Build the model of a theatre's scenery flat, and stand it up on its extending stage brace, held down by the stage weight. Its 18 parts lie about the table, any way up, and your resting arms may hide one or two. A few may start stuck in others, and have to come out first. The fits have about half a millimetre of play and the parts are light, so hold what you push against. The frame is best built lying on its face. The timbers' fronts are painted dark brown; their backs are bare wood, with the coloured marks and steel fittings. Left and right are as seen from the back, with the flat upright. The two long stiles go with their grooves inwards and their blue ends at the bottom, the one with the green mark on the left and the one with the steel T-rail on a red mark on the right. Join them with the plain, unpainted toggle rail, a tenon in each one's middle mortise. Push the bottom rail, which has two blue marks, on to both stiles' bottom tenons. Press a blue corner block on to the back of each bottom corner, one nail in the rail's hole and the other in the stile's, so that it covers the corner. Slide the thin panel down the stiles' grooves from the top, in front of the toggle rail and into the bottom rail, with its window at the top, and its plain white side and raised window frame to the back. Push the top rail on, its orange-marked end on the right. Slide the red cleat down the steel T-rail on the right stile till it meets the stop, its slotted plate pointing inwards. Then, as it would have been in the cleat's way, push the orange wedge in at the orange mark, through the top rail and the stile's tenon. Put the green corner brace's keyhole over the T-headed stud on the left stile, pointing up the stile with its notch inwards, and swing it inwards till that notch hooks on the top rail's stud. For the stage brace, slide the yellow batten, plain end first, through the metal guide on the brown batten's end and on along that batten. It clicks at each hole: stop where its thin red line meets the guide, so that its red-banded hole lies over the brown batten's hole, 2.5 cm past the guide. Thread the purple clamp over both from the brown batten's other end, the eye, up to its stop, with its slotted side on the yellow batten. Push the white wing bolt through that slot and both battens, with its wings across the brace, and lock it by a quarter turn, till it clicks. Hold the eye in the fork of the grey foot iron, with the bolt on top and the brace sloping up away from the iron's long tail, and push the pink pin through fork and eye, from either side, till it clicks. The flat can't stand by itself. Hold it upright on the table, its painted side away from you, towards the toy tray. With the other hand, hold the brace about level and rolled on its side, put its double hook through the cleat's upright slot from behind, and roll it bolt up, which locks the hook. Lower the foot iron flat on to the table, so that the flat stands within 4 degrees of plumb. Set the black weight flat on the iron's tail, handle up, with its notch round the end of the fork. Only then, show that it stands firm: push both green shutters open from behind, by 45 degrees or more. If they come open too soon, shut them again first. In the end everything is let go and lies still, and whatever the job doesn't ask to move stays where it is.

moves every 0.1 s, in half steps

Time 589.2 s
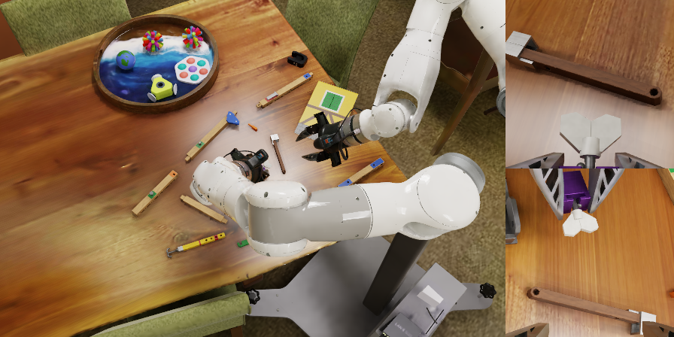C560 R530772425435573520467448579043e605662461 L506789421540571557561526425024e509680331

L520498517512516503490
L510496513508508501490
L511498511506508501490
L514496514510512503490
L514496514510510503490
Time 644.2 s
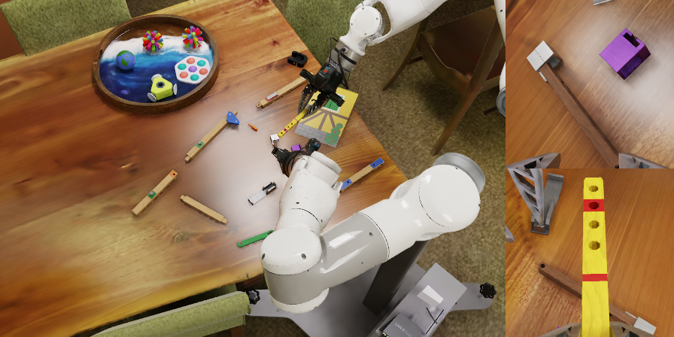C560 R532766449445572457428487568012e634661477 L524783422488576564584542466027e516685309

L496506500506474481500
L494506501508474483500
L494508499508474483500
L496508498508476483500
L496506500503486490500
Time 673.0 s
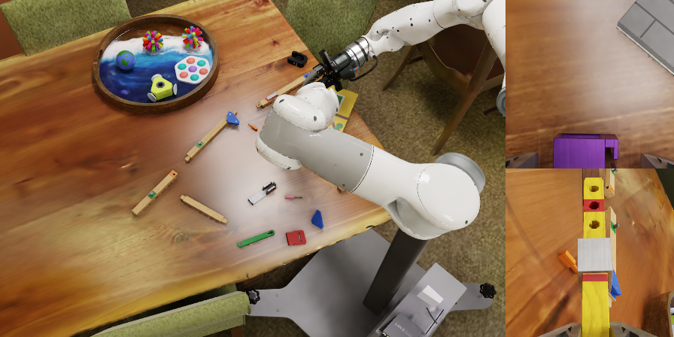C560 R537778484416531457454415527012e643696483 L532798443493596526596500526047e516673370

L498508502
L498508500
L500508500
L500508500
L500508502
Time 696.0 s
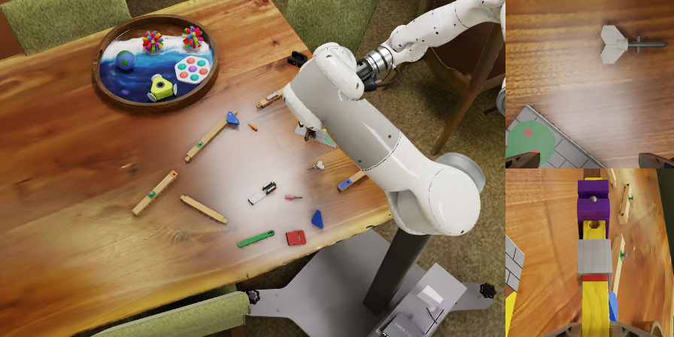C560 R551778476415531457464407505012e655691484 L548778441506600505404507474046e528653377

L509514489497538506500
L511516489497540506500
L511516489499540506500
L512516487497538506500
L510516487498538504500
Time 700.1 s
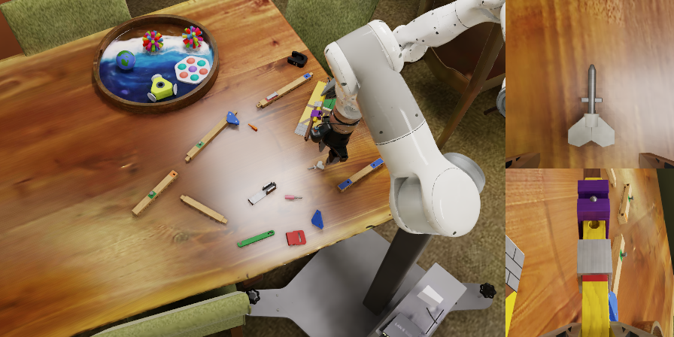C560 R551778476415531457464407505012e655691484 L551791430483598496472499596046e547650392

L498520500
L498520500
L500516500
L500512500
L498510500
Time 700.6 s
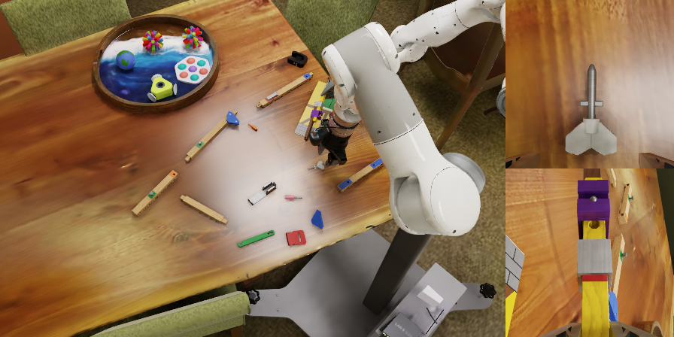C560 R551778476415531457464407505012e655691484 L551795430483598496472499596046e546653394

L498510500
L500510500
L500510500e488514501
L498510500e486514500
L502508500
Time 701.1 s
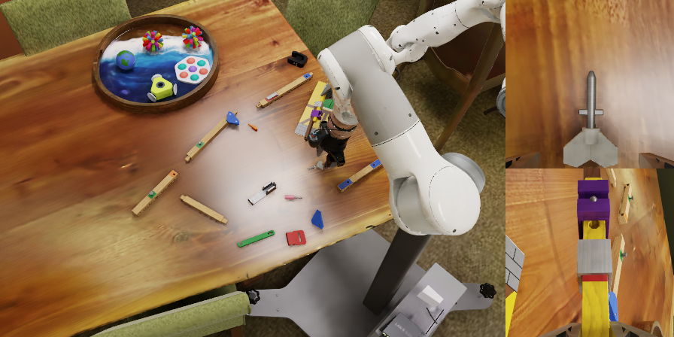C560 R551778476415531457464407505012e655691484 L550797429482598496472499596046e545655394

L502508500
L502508502
L500508502
L498508500
L498510500
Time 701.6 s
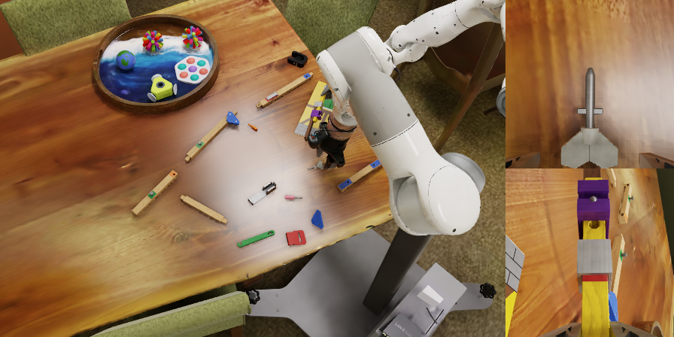C560 R551778476415531457464407505012e655691484 L550798430483598496472499596046e544656394

L498510500
L498510500
L498508500
L500510500
L498510500
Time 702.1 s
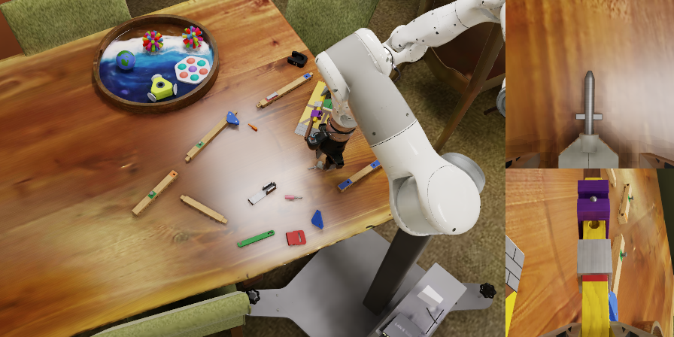C560 R551778476415531457464407505012e655691484 L550800430483598496472499596046e544658395

L498510498
L498508500
L500508500e488514499
L500510500e488514499
L504506500
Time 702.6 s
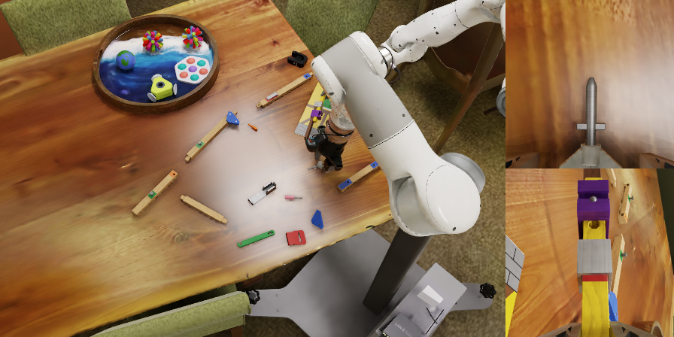C560 R551778476415531457464407505012e655691484 L549802429482598496472499596046e542660395

hold
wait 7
L502500500
L502500500500500500460
L500500500498500500460
L500500500498500500468
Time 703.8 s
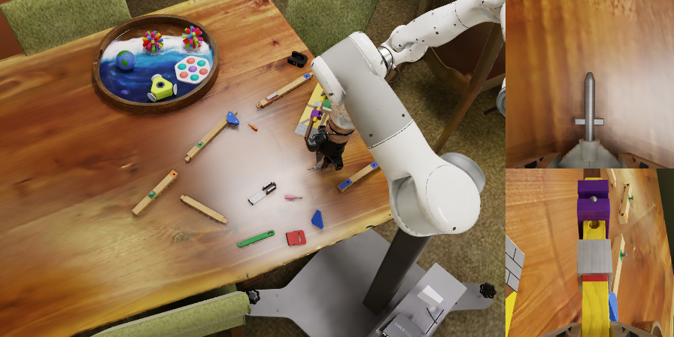C560 R551778476415531457464407505012e655691484 L550802430483598495472500596027e542660395

L500500502500502500474
L500500500500502500474
L500500498500500500474
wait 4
R500500500495502495490 L500488502
R502502498491504493490 L500476504500500496490
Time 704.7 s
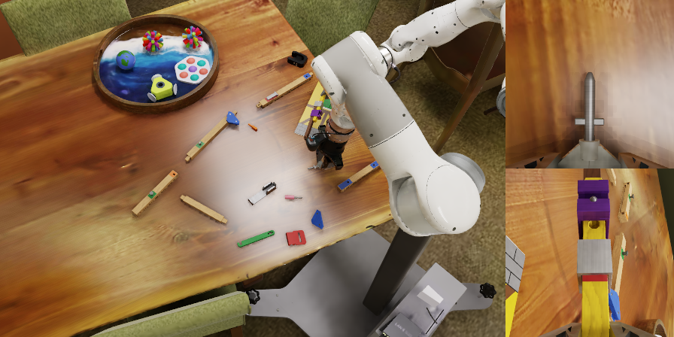C560 R551778476415531457463408507012e655691484 L550801430484599495473500596027e542659395

R502502496491504493490 L501470508503500494490
R502504496491504491490 L499470508
R500502498491504491490 L501470506502500496490
R502502498489504491490 L503472512505500489490
R502504496489504491490 L500476518508498483490
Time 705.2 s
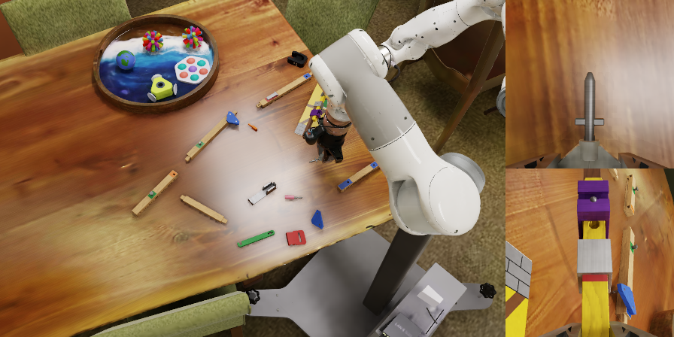C560 R551778476416534458456412517012e656689484 L550794432491600498472499596027e540654390

R502504496489504491490 L496476520508496483490
R501502494487504488490 L492476519508496485490
R500502496493502493490 L492484515505498491490
R501502494493502493490 L492484515505498489490
R502504496489506491490 L494480519508498483490
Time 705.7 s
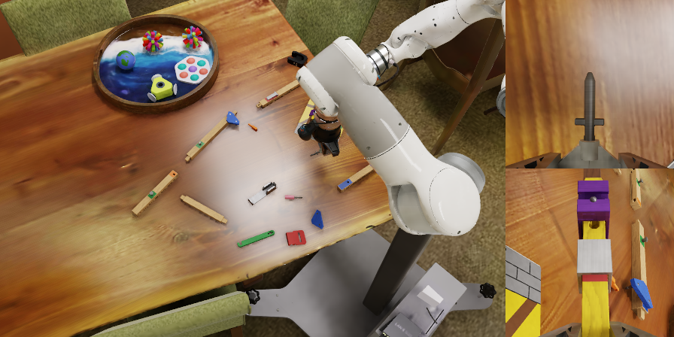C560 R551779476417537458450417527012e655688484 L550789436505600504470498595027e534652383

R503502494487506488490 L487478525510496481490
R503502494489504489490 L489482521508496485490
R503502494489504491490 L492484519508496485490e484502482
R503504494487506490490 L496482520508498481490
R503506494487506488490 L489480521508496481490
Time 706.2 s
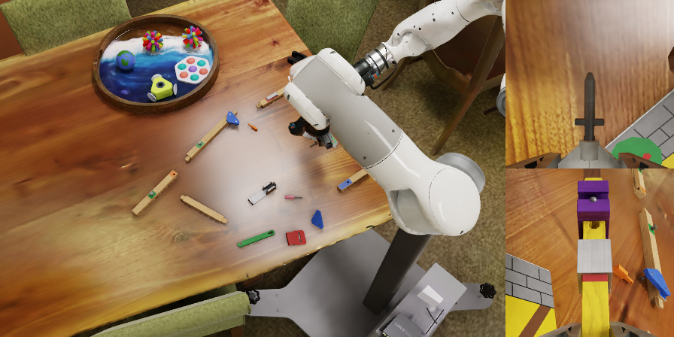C560 R552780476418540459445426538012e654685484 L549783441521597512468495595027e528653377

R503502494489504489490 L492484519508496485490
R502502496489506491490 L494484517506496485490
R502504496487506488490 L494482519506498481490
R503504492487506488490 L493480523510496481490
R501502494489506491490 L493482521508496485490
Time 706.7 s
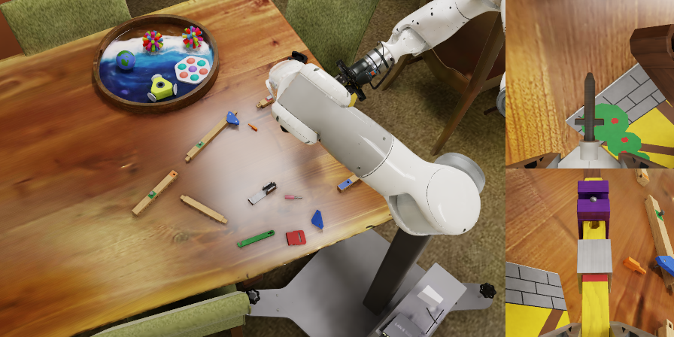C560 R552780475419543460441436549012e652682484 L548779445536591519464494593027e523657372

R505504495489506491490 L497480522508498483490
R504504497489506489490e512500499 L497478524510498481490
R503504494487506488490e516502500 L493480523508496481490
R498498496489506493490 L495482522506496483490
R500500496491506491490 L493480521508496483490
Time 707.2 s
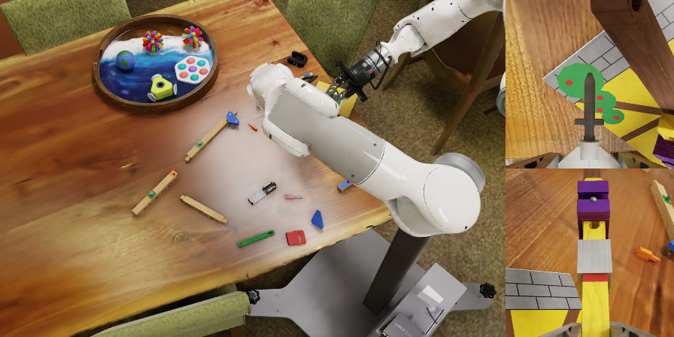C560 R553781475421546460439446558012e653682484 L548775450548584525462494592027e519662370

R502502498489508489490 L495478524510496481490
R503504494487508488490 L493480523510496481490
R503504494489506491490e512504499 L495482522508498483490
R503502494489506491490e516506500 L493480521508498483490
R500500496489508491490 L493478523508496481490
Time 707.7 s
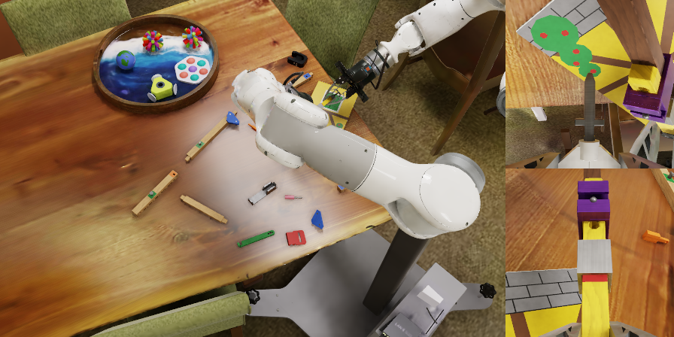C560 R554782474423550461439459568012e655681483 L547769455562571533458494591027e516670368

R499500494489508491490 L493478523508496481490
R500500496489508491490 L493482521508498485490
R503502494489506491490 L493482521508496485490
R503502494489506491490 L493480521508496483490
R502502496491506491490 L494482519508498483490
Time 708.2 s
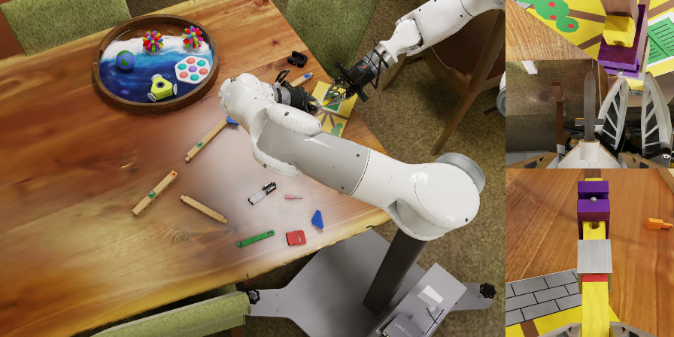C560 R554783474424553462442471576012e655680483 L546764460572558539455495589027e514678368

R502502496491506491490 L494482519508498485490
R500502496493504493490 L496488514505498489490
R503502494491508491490 L496490514505498489490
R503504494487510488490 L496490516505498489490
R503502492487510488490 L496490516507498489490
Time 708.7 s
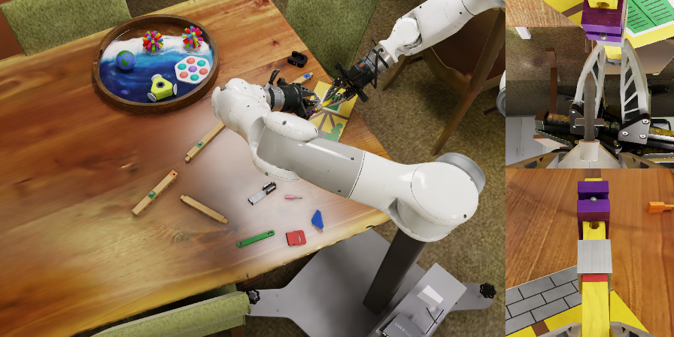C560 R554783474426555463445482582012e655679483 L545761463576549542453496588027e514685369

R502502496493506493490 L499492512505498493490
R503500494489508491490 L497496506503498494490
R505504495482516484490 L497496508503500494490
R503502494487510490490 L497500508503500494490
R500500496 L497502508503498494490
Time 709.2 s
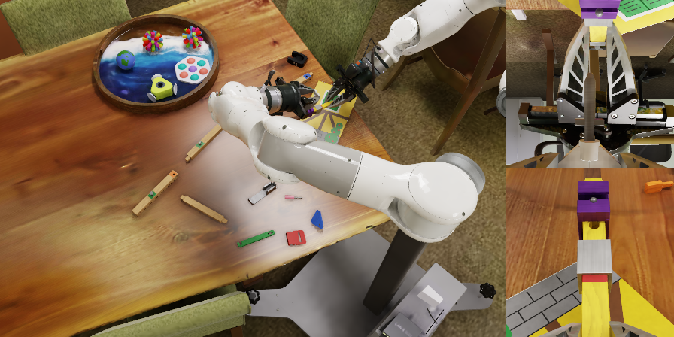C560 R555784473428559463452496588012e655678483 L545760465579542545452496588027e514689371

L497504506
L498506504
L500504504
L500504502502500498490
L500506500
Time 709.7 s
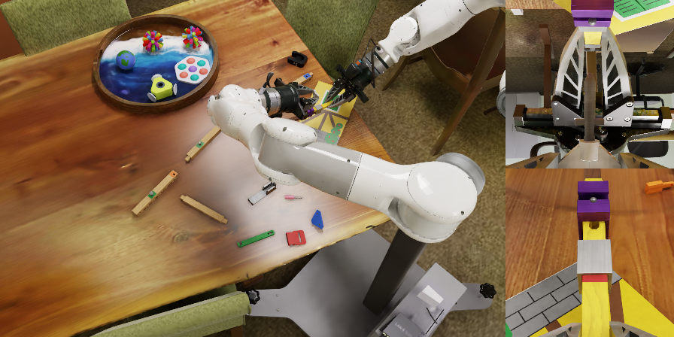C560 R555784473428559463452496588012e655678483 L544762466579540546452496587027e515692371

L498506500
hold
L500502502
L500504502
L500504500
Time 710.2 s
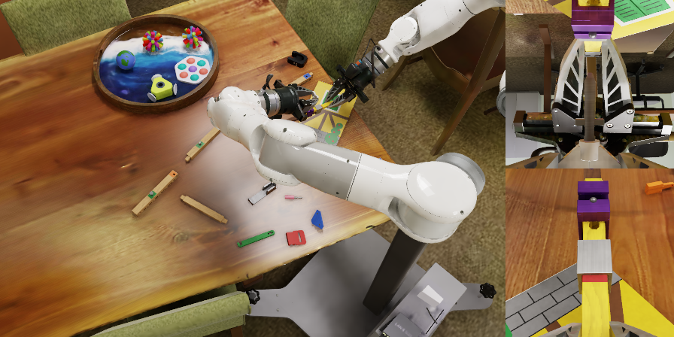C560 R555784473428558463452496588012e655678483 L544763466579540546452496587027e515693372

L498504502
L498504502
L500504500
L500502500
L500504500
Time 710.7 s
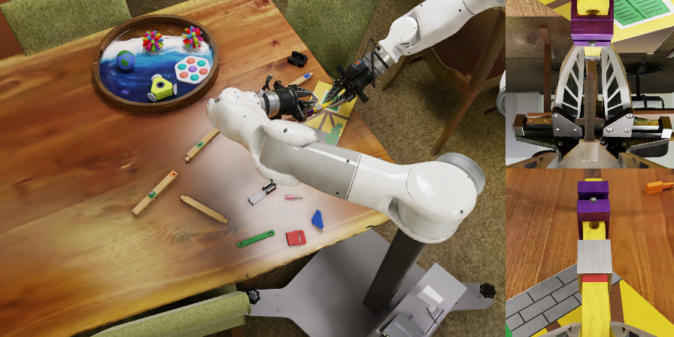C560 R555784473428558463452496588012e655678483 L544764466579540546452496587027e515694372

L500506500
L500506502
L498504502
L498504500
hold
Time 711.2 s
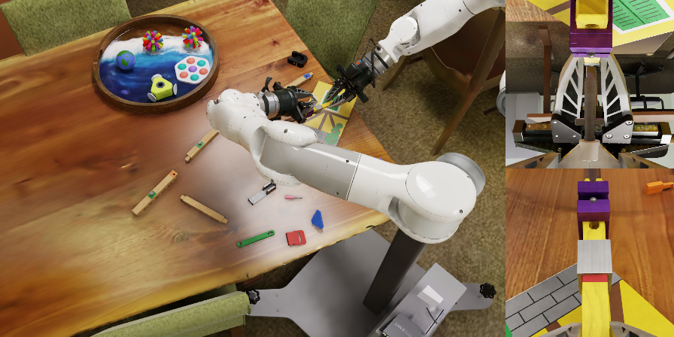C560 R555784473428558463452496588012e655678483 L544765466579540546452496587027e516695372

hold
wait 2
L500502502
L500504502
L500504500
L500504500
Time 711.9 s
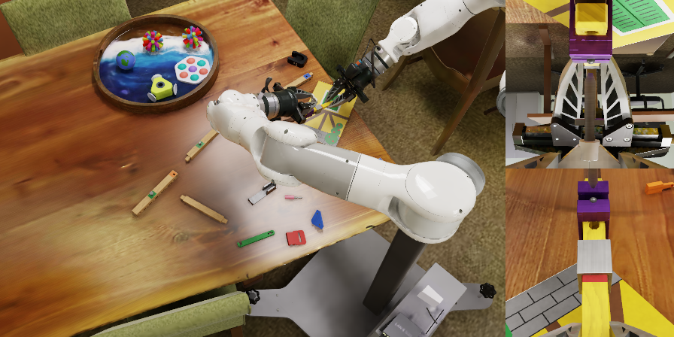C560 R555784473428558463452496588012e655678483 L544766466579540546452496587027e516696373

L500506500
L500506502
L500506502
L500506500
L498506500
